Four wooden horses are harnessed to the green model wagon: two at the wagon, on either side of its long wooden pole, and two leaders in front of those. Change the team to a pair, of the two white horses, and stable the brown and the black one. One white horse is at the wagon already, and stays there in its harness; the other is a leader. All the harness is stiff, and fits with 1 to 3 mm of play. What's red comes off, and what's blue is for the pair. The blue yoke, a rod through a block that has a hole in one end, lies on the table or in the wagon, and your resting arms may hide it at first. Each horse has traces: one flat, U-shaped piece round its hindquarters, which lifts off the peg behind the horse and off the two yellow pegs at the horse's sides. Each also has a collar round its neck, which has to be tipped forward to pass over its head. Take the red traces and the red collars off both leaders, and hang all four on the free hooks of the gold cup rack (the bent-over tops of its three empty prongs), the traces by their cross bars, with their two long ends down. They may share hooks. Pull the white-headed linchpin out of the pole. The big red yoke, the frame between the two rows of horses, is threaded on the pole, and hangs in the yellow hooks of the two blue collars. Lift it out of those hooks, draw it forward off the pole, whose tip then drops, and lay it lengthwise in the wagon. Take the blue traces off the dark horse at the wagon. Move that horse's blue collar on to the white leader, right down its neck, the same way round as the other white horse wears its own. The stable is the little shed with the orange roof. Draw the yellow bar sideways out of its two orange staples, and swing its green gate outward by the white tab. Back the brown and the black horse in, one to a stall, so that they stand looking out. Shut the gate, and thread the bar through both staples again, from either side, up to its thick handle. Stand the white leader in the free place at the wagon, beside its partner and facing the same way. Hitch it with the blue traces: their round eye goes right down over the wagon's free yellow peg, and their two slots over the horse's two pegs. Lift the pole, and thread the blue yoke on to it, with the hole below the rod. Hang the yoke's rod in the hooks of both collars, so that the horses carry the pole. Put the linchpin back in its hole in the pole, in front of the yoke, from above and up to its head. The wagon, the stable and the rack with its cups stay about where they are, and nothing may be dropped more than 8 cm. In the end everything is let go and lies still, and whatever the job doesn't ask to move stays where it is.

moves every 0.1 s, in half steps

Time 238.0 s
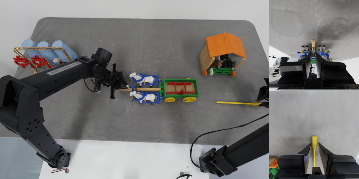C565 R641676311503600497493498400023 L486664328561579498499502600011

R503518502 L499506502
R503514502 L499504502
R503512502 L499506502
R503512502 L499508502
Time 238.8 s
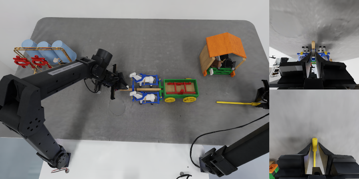C565 R642679311503600498494498400023 L486665328561579498499503600011

R502502501500500500484
R502502501500500500484
R502502501500500500492
R502502501500500500493
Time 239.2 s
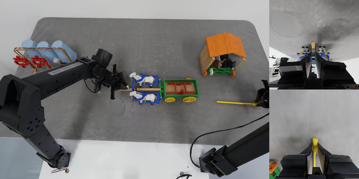C565 R642679311503600497494498400014 L486665328561579498499502600011

R502502501500500500494
R502502501500500500494
hold
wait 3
R502484501 L500500500500500500514
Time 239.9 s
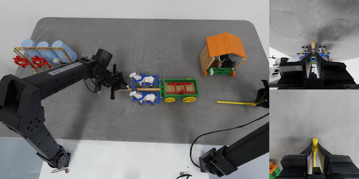C565 R642679311503600497494497400014 L486665328561579499499502600012

R503466502 L500500500500500500510
R504462505504500501490 L500500500500500500507
R504468505506500502490
R519470524516498502490 L487484498
